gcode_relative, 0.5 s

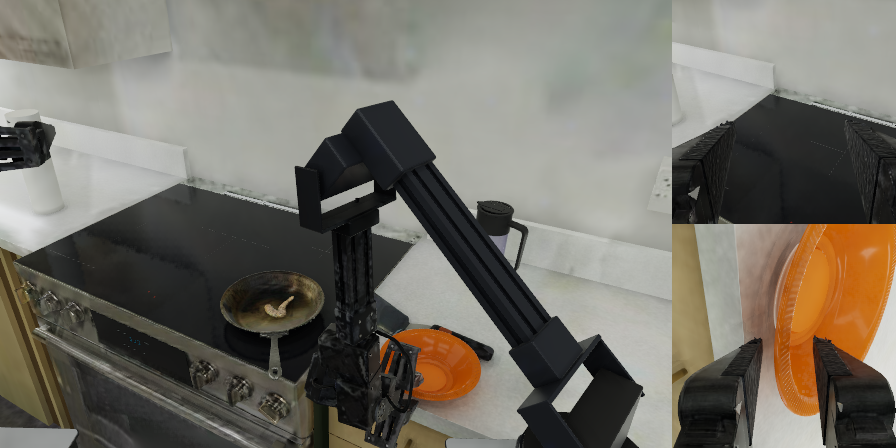R 303 -202 33, 71 -40 -58, 52 -26 81, 29. L 306 315 452, 100 6 -4, 6 -100 0, 66. Camera -290 -94 639, 89 3 -46, 3 -100 0

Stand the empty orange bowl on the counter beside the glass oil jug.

T1 G91 G1 X-0.4 Y-0.5 Z-1.0 A-0.1 B0.2 C-0.2 S0.0
